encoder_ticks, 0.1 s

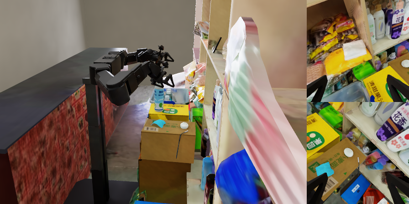R joints -89 61 74 -133 -77 -25 69, 394 -181 488, 62 30 -73, 65 -71 27, 99. L joints 81 -66 -72 146 60 52 -54, 384 211 536, 91 -26 -32, -34 -91 -25, 99. Camera 488 -1763 964, -10 93 -34, 99 11 0
1036,2743,2895,537,1177,1760,2835,99,2968,1295,1229,3713,2726,2639,1431,99

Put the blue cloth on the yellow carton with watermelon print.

1045,2736,2900,588,1121,1863,2848,99,2927,1252,1252,3736,2783,2603,1493,99
